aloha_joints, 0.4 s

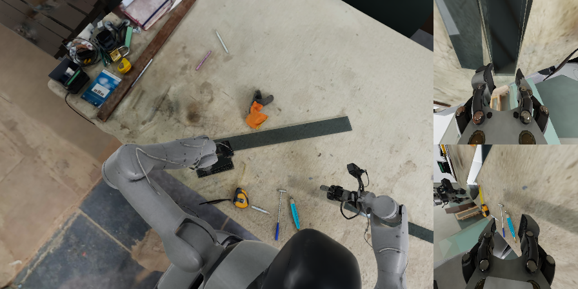R joints -31 -56 38 -80 9 13 73, 454 -55 115, -4 71 -70, 26 -67 -70, 50. L joints 111 21 -83 -119 0 -1 -46, 263 398 62, 0 0 -100, -54 -84 0, 43. Camera 64 201 1413, 22 15 -96, 57 -82 0
[1.942, 0.365, -1.445, -2.084, 0.005, -0.010, -0.805, 0.36, -0.539, -0.975, 0.658, -1.395, 0.150, 0.235, 1.276, 0.41]

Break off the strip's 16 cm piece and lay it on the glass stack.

[2.031, 0.347, -1.494, -2.063, 0.040, 0.006, -0.780, 0.00, -0.501, -0.956, 0.608, -1.398, 0.197, 0.229, 1.252, 0.42]
